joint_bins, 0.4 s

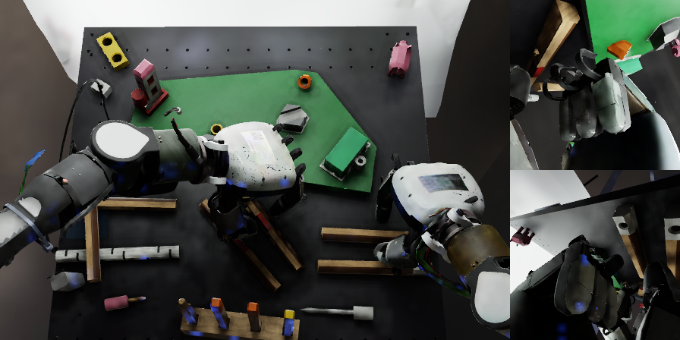R joints -43 -51 44 -112 -33 80, 393 -173 28, 4 77 -64, -99 10 6, 27, tips 40 97 66, 43 43 72, 23 74 2, 36 73 -13, 47 71 -29. L joints 26 -85 91 92 -32 -29, 422 -22 19, -57 -30 -76, 55 -83 -9, 23, tips 35 -96 76, 32 -45 78, 25 -73 17, 41 -70 5, 56 -67 -8. Camera 153 -24 854, 38 1 -93, -4 -100 -3

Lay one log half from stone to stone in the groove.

128 128 128 128 128 128 65 128 128 128 128 128 128 128 128 128 128 128 128 128 128 128 133 125 131 120 129 137 57 128 128 128 128 128 128 128 128 128 128 128 128 128 128 128
